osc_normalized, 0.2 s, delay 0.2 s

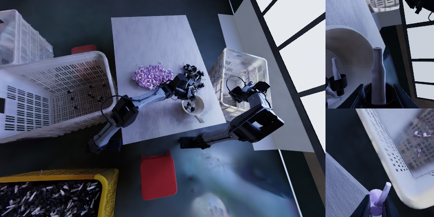R 346 -601 103, 55 -14 -82, -62 -72 -30, 14. L 291 -283 132, -17 -90 -40, -29 -34 90, 29. Camera 31 -11 745, 29 -10 -95, -3 -100 9

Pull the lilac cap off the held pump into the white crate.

[0.046, -0.148, -0.033, -0.041, 0.063, -0.049, 1.00, 0.004, 0.000, 0.010, -0.065, -0.085, -0.078, 1.00]
